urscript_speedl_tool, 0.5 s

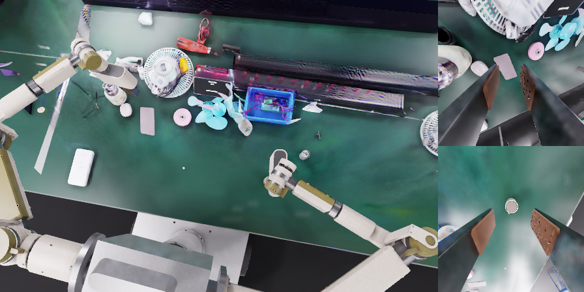R 197 1293 132, -1 100 -3, -8 -3 -100, 50. L -330 1241 458, 30 94 -13, 89 -33 -33, 29. Camera 1420, 0 98 19, 100 0 0

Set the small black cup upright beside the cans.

speedl(in_tool([0.000, 0.000, 0.000, 0.00, 0.00, 0.00]), a=5) # right
rq_move(106) # right
speedl(in_tool([0.102, -0.212, -0.015, 0.61, -0.20, 0.25]), a=5) # left
rq_move(72) # left
